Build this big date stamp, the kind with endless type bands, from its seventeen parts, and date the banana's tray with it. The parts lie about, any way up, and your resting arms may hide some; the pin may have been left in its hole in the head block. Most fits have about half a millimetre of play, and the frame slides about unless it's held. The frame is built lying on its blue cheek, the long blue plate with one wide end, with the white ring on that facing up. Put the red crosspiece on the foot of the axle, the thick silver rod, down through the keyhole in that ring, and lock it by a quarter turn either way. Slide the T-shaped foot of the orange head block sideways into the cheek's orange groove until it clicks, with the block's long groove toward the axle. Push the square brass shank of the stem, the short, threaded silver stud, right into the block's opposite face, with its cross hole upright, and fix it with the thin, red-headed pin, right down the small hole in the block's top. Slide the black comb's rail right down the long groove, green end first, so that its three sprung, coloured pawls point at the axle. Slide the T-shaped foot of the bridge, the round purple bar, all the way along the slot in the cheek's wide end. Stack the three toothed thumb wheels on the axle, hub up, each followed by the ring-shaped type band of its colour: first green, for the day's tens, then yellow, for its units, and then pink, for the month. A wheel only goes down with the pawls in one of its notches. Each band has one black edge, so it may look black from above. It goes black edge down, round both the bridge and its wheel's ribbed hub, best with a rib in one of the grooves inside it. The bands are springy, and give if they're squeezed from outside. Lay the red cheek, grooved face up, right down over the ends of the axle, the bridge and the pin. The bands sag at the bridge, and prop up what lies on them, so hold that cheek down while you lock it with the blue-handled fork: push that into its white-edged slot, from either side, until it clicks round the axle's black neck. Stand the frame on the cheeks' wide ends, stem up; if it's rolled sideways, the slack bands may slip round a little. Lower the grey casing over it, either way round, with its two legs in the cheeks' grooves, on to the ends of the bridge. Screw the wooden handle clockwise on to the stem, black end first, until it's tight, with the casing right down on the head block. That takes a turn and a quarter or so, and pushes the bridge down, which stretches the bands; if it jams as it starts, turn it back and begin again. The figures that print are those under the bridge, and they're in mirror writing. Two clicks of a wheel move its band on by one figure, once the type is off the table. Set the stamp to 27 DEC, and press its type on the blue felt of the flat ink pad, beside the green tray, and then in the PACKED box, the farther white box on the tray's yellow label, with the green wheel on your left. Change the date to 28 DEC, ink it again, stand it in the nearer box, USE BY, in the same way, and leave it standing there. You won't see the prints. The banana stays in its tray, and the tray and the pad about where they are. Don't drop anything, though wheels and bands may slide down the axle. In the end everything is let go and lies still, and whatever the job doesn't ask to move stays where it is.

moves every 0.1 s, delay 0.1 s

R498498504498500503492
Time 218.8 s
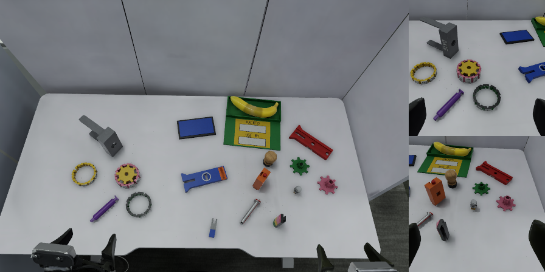C562 R583675274500550586600497502100 L437678280513552584599492489100

R497495508495501506492
R491491521488503513487
R486485533482504518491
R477488548477506524487
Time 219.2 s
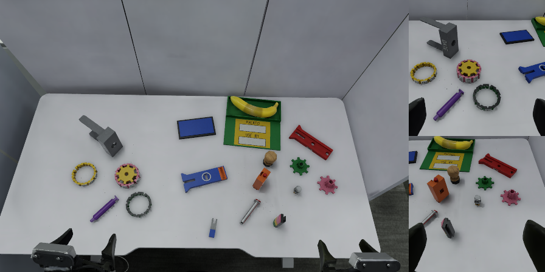C562 R582674277497558581600506500087 L437678280513552584599492489100

R481492537484504517491
R489496521492503510495
R496496508499501504500
R499496504
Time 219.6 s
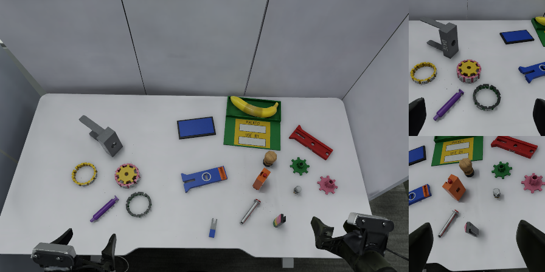C562 R577672287488570570597523493076 L437678280513552584599492489100

R499497503
R500497503
R500497503
R501498502
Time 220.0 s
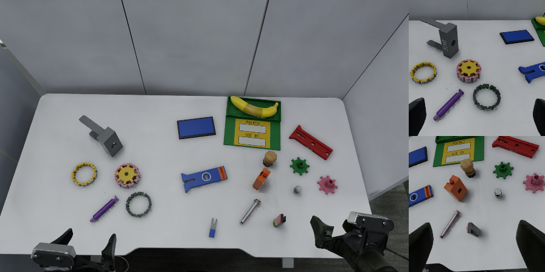C562 R577672287488570570597524493076 L437678280513552584599492489100

hold
hold
hold
hold
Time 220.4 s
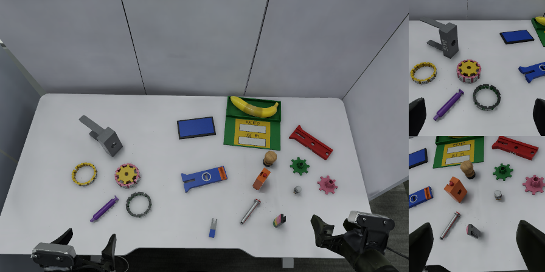C562 R577672287488570571597524493076 L437678280513552584599492489100

R498503504497501502493
R496505508494502503493
R486515520484505507490
R478523530477509511493
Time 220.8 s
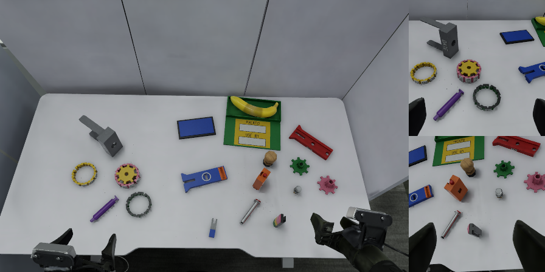C562 R575673289487573567596526491068 L437678280513552584599492489100

R472533534473513510491
R468538534472515508494
R460548529471516503491
R455556526471517500493
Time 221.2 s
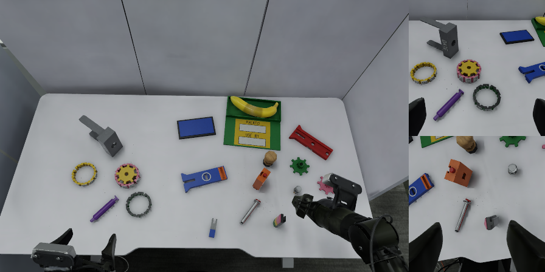C562 R565686301485590540589530466055 L437678280513552584599492489100

R453563518474517495490
R453567511477517492493
R460560502482515490491
R466554498486513489494
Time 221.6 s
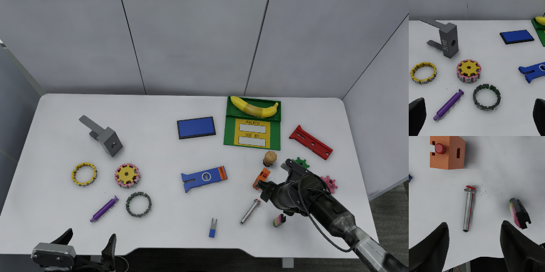C562 R551706306494599515583513446045 L437678280513552584599492489100

R474545494490510490493
R479541492493508490500
R486529492495506492500
R492519493497504494500
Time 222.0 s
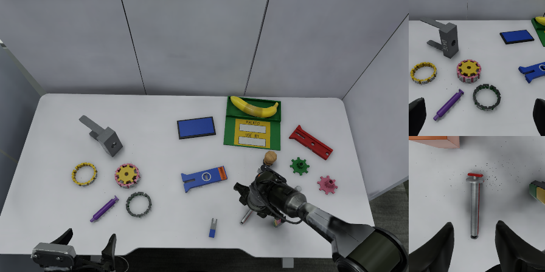C562 R542721305506600502577497437037 L437678280513552584599492489100

R497508496499502496500
R500503497
R502500498
R502499498
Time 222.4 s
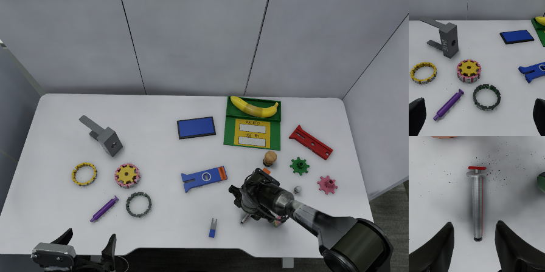C562 R540725304509600500575494435037 L437678280513552584599492489100

R502499498
R502499498
R502499498
R502500499
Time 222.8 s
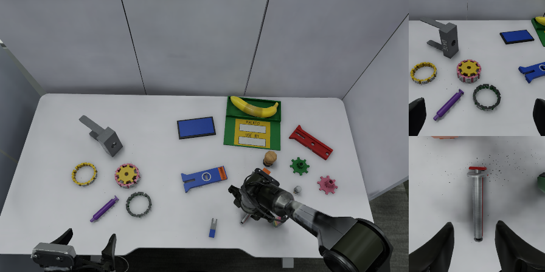C562 R540725304509600501576494435037 L437678280513552584599492489100

hold
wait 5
R502504499
R503507499500500501500
R504514500501500502500
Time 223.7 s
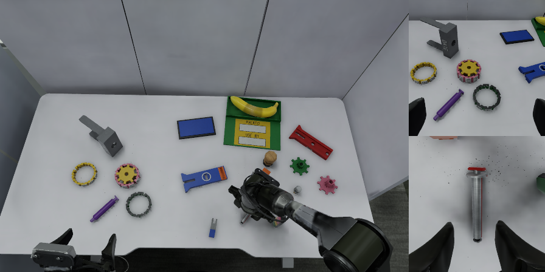C562 R540725304510600501576493435037 L437678280513552584599492489100

R503518500502500503500
R501515502502501503500
R502514503
R502512503
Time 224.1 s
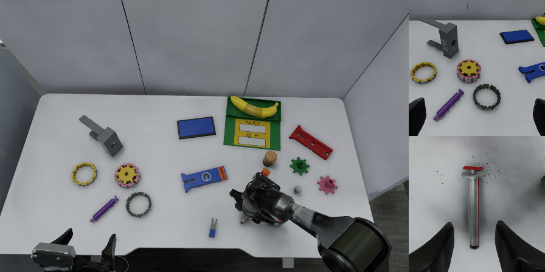C562 R541729303507600503576496435037 L437678280513552584599492489100

R503512502
R502512502
R502511502
R502510502
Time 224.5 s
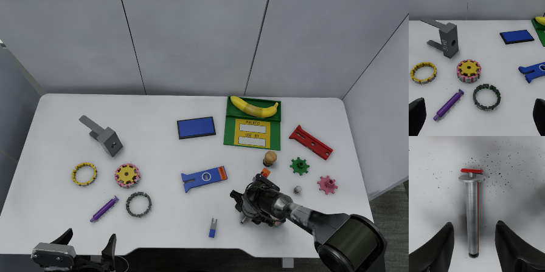C562 R541733303507600502576496435037 L437678280513552584599492489100

R502510502
R502508502
R502506502
R502504501500501501464
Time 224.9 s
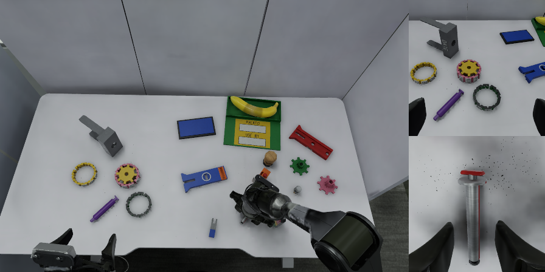C562 R541735303507600502576496435037 L437678280513552584599492489100

R502503501500501501464
R502503501500501501479
R501502501500501501490
R501502501500501500490
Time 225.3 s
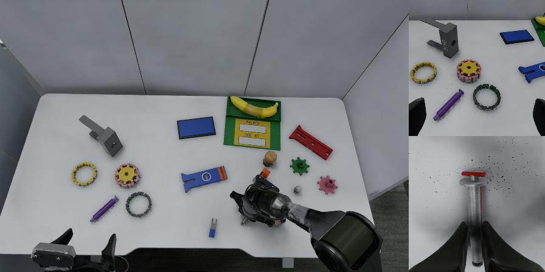C562 R541735304507600503576496435012 L437678280513552584599492489100

R501502501500501500490
R501502500
R501502500
R501502500
R501502500
R501502500
R501502500
R501502500
R501502500
R501499500 L503493503500501498491
R500496500 L506486505499503496491
R500486500 L515467514498506491486
R500477501500501501490 L524451523497509487490
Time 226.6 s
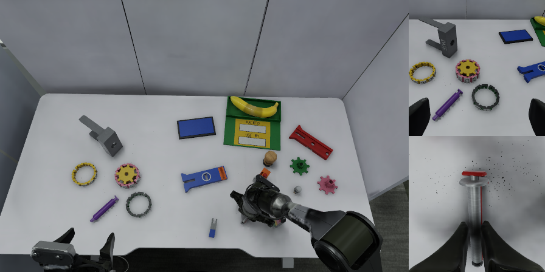C562 R542735304507600503576497435011 L438677281515553583599490488090

R493464505502506506490 L535439534496511483486
R486456510504510511490 L544436541495513481491
R477447517507518519490 L553441546493513481486
R471442522509524525490 L558446548492513481490
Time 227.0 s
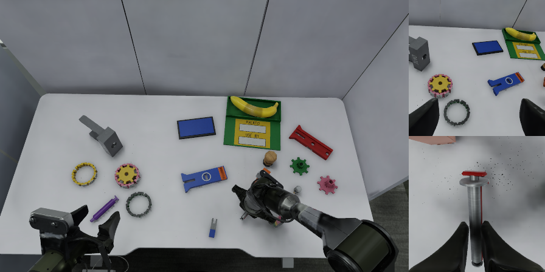C562 R540726306500600506571504429011 L449659291533555577594474478073

R470438524509526528490 L571454551490512481484
R472436523508525529490 L578460553488510483489
R474427524509525531490 L583471548488510485485
R475418525509526534490 L584480541488510486490
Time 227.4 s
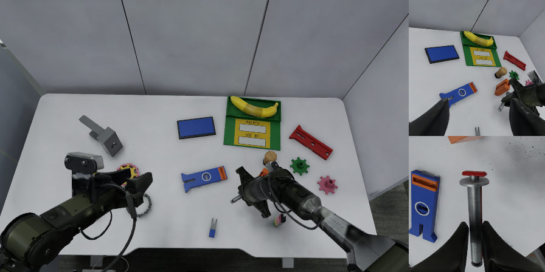C562 R532709313477596518544527414011 L472645306554556563583454470053

R479410523510526537490 L582489530489509487486
R483405521509525538490 L579494524489508488490
R489406515509522536490 L568497515491506490490
R493408511508519534490 L558498510492505492494
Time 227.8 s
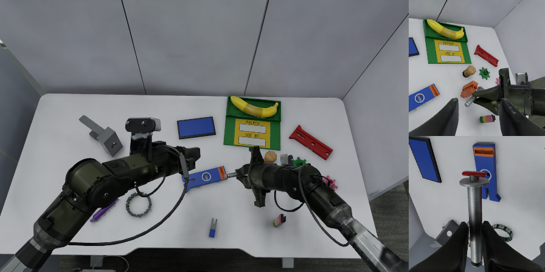C562 R526684320452579538504545411011 L498643317565558549575441469036

R496420506507515529490 L541499505495504494500
R498431504506512525490 L529498503496503495500
R499449501505508518490 L517497501498502496500
R500462500504505513490 L510496500499501497500
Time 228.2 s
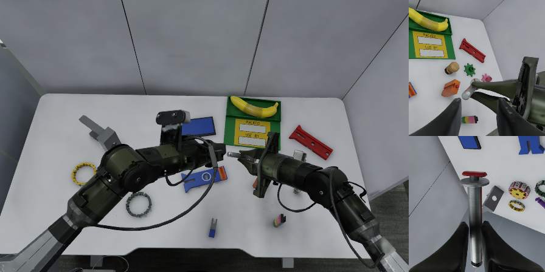C562 R525662323440561553475548416011 L510644319569558543571436471032

R499474499503502508490 L507496499
R499481499503501505490 L506496499
R498484499503500504490 L506496499
R498485499503500503490 L505496499
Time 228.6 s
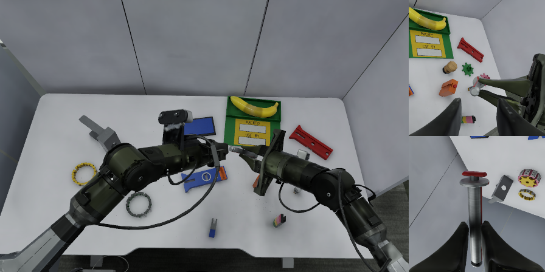C562 R525658323438556555469547417012 L511644319570557543571436471032

R498485499503500503490 L504497499
R499485499503500503490 L503498499
R499488499503500502490 L502499500
R499492500
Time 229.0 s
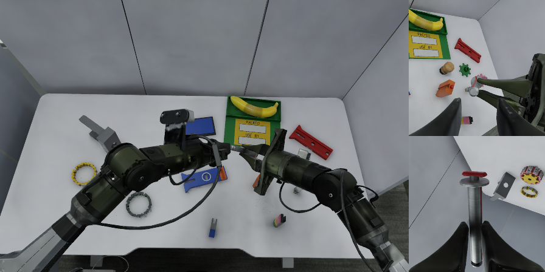C562 R525655323437554556468548418012 L513643318571556543570435471032

R499496500
hold
hold
hold
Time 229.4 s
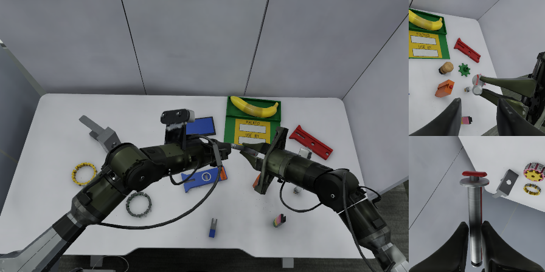C562 R525654323437553557467548419012 L513643318571556542570434471032

hold
L500501502
L501503504
L505507508501501500500
L508509511501502499500
L508510511
L507510509
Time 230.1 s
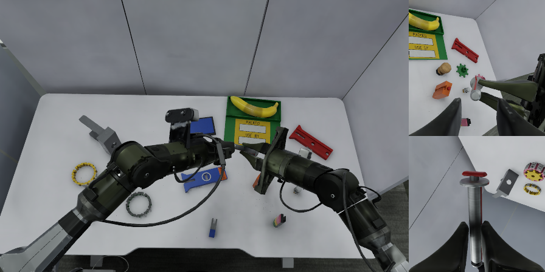C562 R525654323437553557467548419012 L515645320572555541568434469032

L506509506501501501500
L505508505
L506508504
L504506502
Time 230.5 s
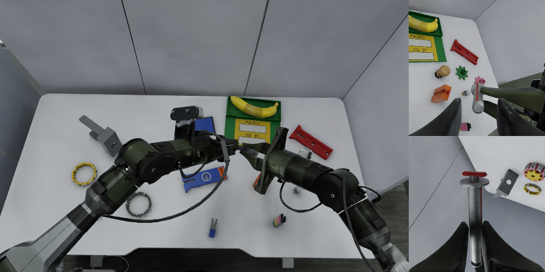C562 R525654323437553557467548419012 L518647322573555541568434469032

L504505502
L505505503
L504504502
L502503501
